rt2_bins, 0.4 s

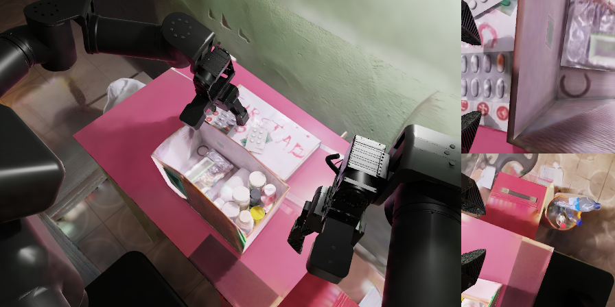R 372 -315 217, -18 -8 -98, -38 93 -1, 44. L 561 114 40, 20 5 -98, -20 98 1, 78. Camera 150 -336 876, 34 37 -86, 72 -70 -1

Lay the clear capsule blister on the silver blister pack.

0 128 128 128 128 128 128 135 128 127 123 128 128 128 46
